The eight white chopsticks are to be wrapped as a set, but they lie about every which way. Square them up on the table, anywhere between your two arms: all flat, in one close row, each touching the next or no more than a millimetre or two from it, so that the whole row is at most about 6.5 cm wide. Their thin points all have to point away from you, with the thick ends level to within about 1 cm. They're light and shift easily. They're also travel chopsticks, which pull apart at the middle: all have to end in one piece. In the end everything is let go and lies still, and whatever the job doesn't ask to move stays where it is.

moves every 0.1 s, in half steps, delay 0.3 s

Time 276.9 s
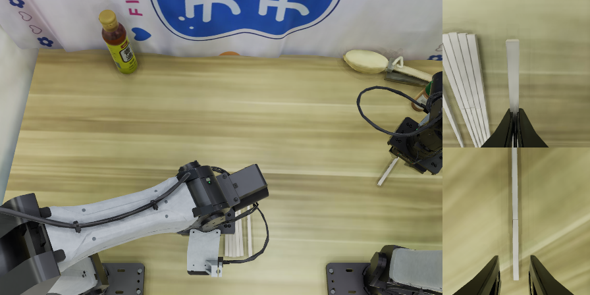C571 R589705315501600506579503439027 L490705281500600501400500499005

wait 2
R501514504496500501500 L513516502
R501532504492500502500 L528534502502500499496
R502546506489500503500 L532552501501502502496
R502548506488500502500 L524564497497502509496
R500544500486500502500 L510560497496498514496
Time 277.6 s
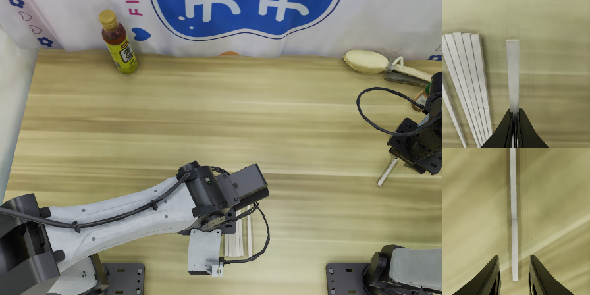C571 R589707315501600504579502438027 L492705281502600502400502499005

R499538496488500502500 L503552497496498514496
R500520500 L502526499498496507496
R501512504 L505508503500496500496
R501512504500500500472 L505502503502496499514
R501512504500500500472 L504502501502496499507
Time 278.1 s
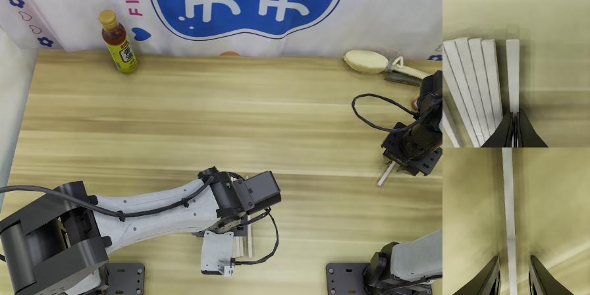C571 R589715314498600495579498438027 L496714281500600501400500502005

R503512497497500497493
R505512494495500497495
R505512494495500497495
R503512495495498497495
R505512494
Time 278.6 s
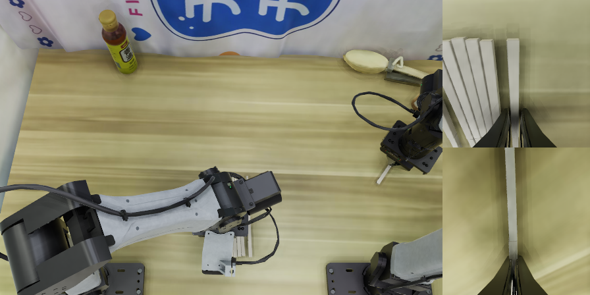C571 R589715315497600496578500438005 L496714281500600501400500501012

R506490505505500494495 L506488505503498495500
R508468512517500493495 L511472507505500490500
R507450510520500492495 L511454507508500485500
R506434506524500491495 L508440506509500483500
R479436500519494492495 L491444524507482488500
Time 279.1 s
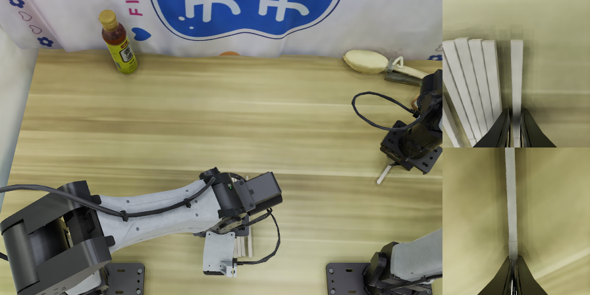C571 R589715315497600497578500438005 L497714281501600501400501500012

R451444496513488496495 L475452541504464493500
R408456494510480499495 L452450575501430496508
R377462496509474501495 L435442603501404496508
R359470482505470503495 L421430618504386493508
R353478472503472503495 L411426619507376489500
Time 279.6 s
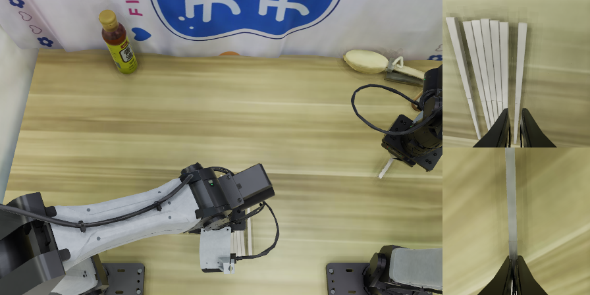C571 R585705317500600507581504442005 L495705284509600505401509490014

R355482456502472506495 L395430609508372491507
R360484444501474504495 L386432600506370492505
R369484427499474504495 L392442579506382494500
R374484415499474504495 L401448566507394496500
R385488403499474502495 L428462545506422498500
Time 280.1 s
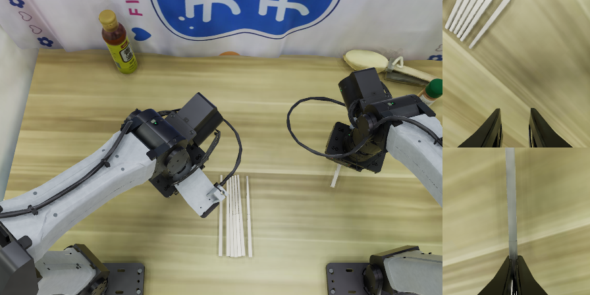C571 R555701312497600506594505466005 L475694305505600509436510424026

R393494395497474503495 L448472537506442498500
R411502400496478501495 L472478523506466498500
R427510405495482497495 L482482518506482500500
R450520432494490495495 L490482516504490501500
R463520455496496495495 L490482514505494503500
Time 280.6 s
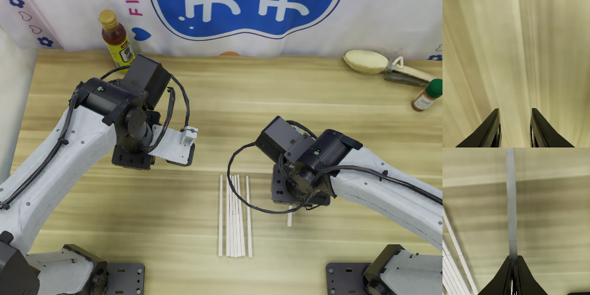C571 R529701292496600502600504492005 L460689313501599511487511401027

R477510480 L490482516505494503500
R484500490 L490484514505496503500
R487492498 L491488513
R487492500 L494494506
R487492500 L497496503
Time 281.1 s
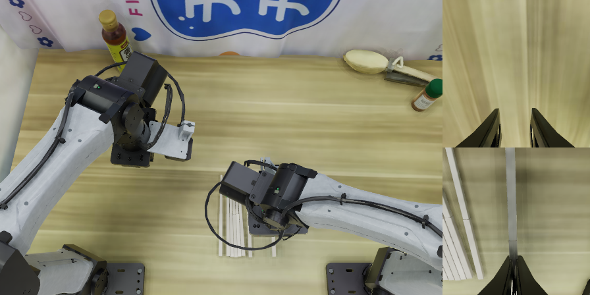C571 R522706280502600497600498500005 L459688314500599511492511401027

R489492499
R492492500
R492492502
R495494504
R496496501
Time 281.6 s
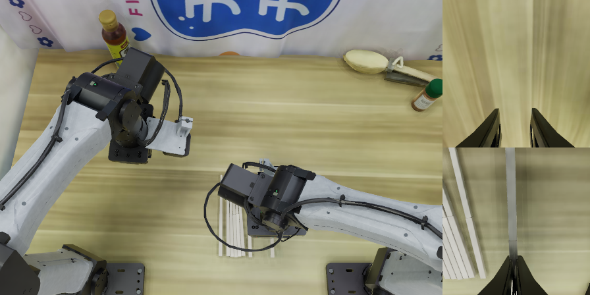C571 R522706280502600498600498500005 L458687315499599513493513401027

hold
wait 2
R488514502
R474530504500498500495
R473546502
R479558500495498491495
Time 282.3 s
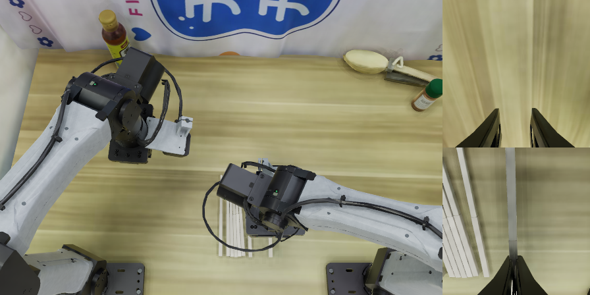C571 R520706280500600499600500500005 L458686315499599513493513401027

R491554499495498489495
R501550498494500487495
R501526498496500493495
R501508498499500498495
R501504498499500498514
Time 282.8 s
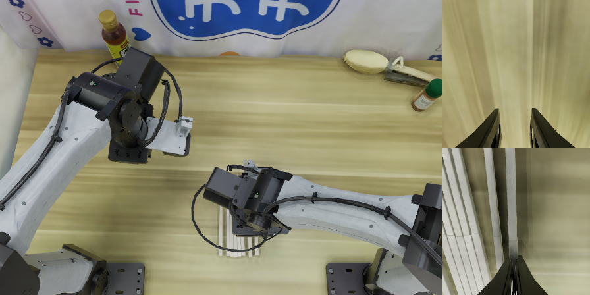C571 R514713281499600499600501501005 L458686315499599513493513401027

R501504498499500498507
R502504499
R502504499
R502504499
R502504499
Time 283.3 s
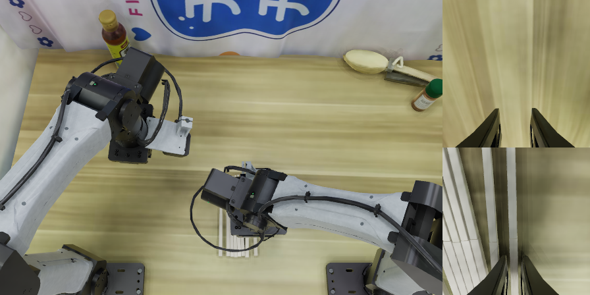C571 R514714281500600499600500502013 L458686315499599513493513401027

R502504499
R496488501502500506500
R491474505505500511500
R493454504507500517500
R497440503508500519500
R500448500505500509540
R500462500500502500540
R491480505497502490540
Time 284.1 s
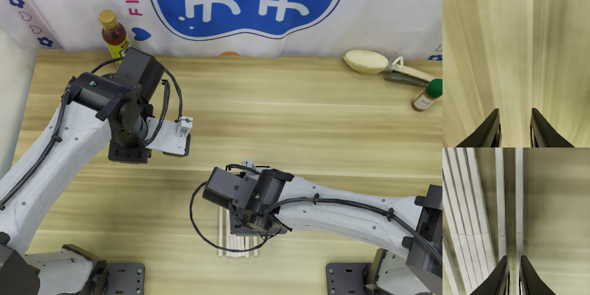C571 R512710282494600501600506502012 L458686315499599513493513401027

R485490507494502487540
R487508506493502485534
R493516504496500487515
R500512500497500490500
R504506499498500494500
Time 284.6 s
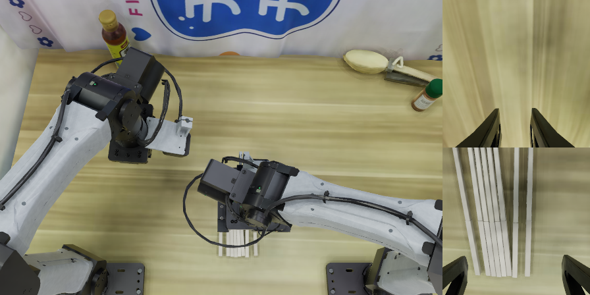C571 R510703283495600501600505501088 L458686315499599513493513401027

R506504500
R506504500
R504504501
R504504501
R504504501
R504502501
hold
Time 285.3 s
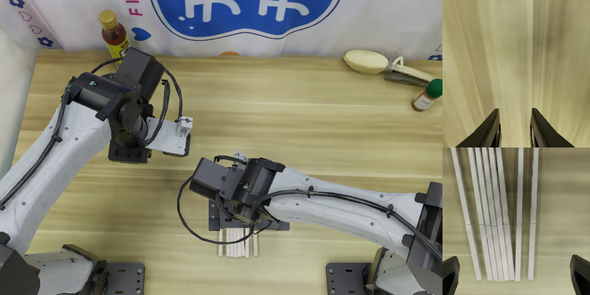C571 R509705283498600499600502501097 L458686315499599513493513401027

hold
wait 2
R491516505
R484532509
R480546510499500496500
R480550510
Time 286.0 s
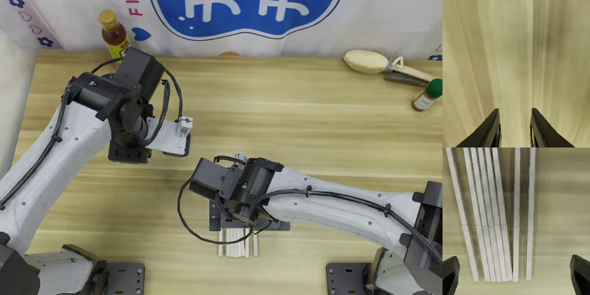C571 R510705283500600499600500501097 L458686315499599513493513401027

R486546508499500496500
R493538504499500496500
R497522503
R501516502
R504512499499500498484
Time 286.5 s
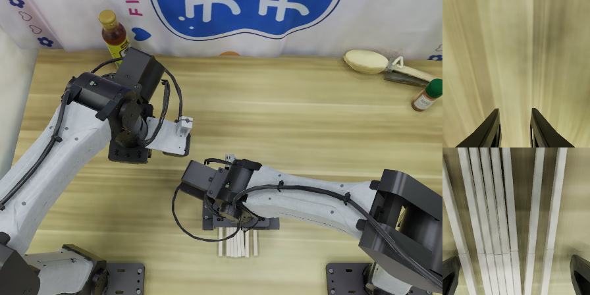C571 R506714284503600498600497501097 L458686315499599513493513401027

R504508499499500498484
R508510498499500498472
R508510498499500496479
R508510498499500496475
R508508498499500498484
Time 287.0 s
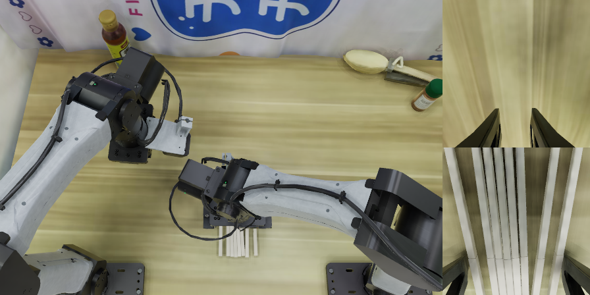C571 R505714285501600499600499501076 L458686315499599513493513401027

R506504498500500500492
R506502498
R506500498500500500519
R506500498500500500519
R500486500504500505510
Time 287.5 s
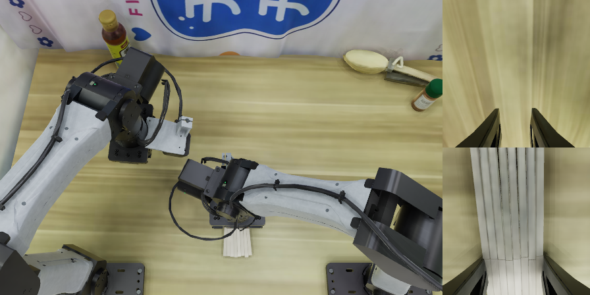C571 R505714285502600499600498501048 L458686315499599513493513401027

R496472501505500511500
R498454501507500515500
R500436500508500519500
R508424500511500509507
R517422501513500500507
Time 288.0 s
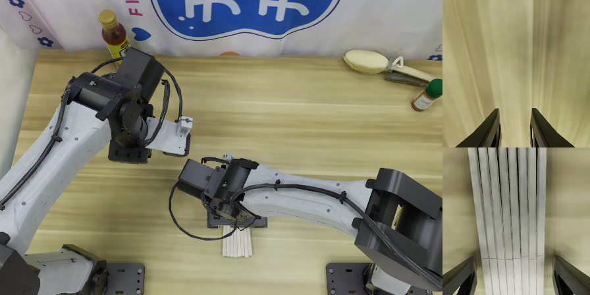C571 R504713286500600500600500501067 L458686315499599513493513401027

R514410506518500497509
R510394512523500499506
R505406511522502504500
R502428512519502507500
R498456507512502507500
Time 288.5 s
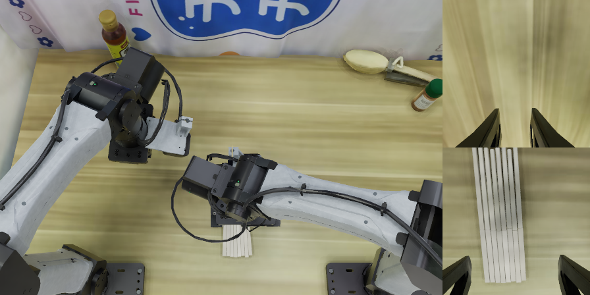C571 R508701285503600505600497501078 L458686315499599513493513401027

R497472505508500506500
R494476502506500506500
R494476500504500507500
R494478500504500507500
R494478500504500507500
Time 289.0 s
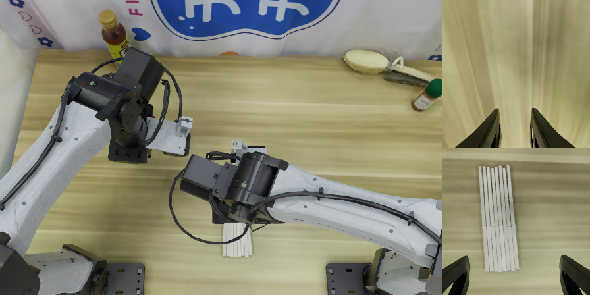C571 R510692287505599512600495500079 L458686315499599513493513401027

R496482499504500507500
R498486499
R500494500
hold
hold
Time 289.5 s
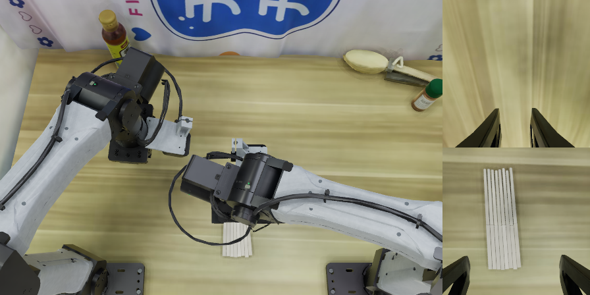C571 R509690287502599514600498500079 L458686315499599513493513401027

hold
hold
hold
hold
hold
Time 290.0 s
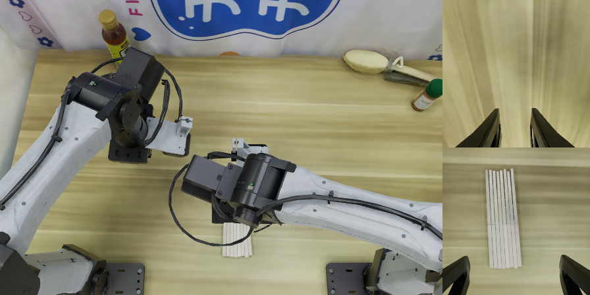C571 R509689287501599514600499500079 L458686315499599513493513401027

hold
hold
hold
hold
hold
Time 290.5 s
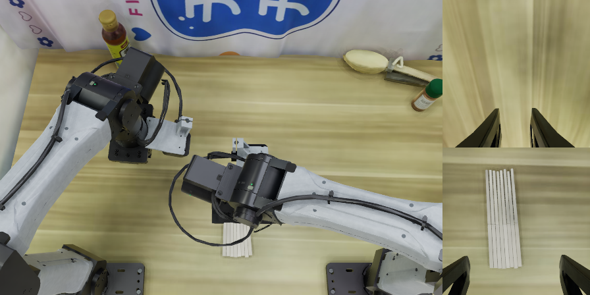C571 R509689287501599514600499500079 L458686315499599513493513401027

hold
hold
hold
hold
hold
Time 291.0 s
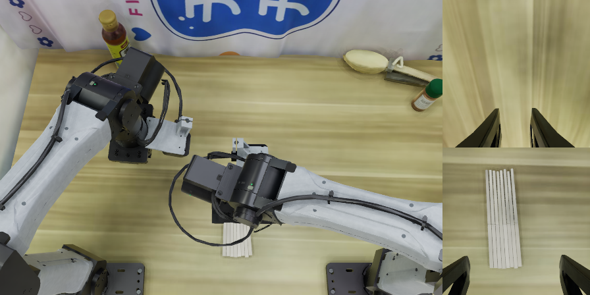C571 R509689287501599514600499500079 L458686315499599513493513401027

done
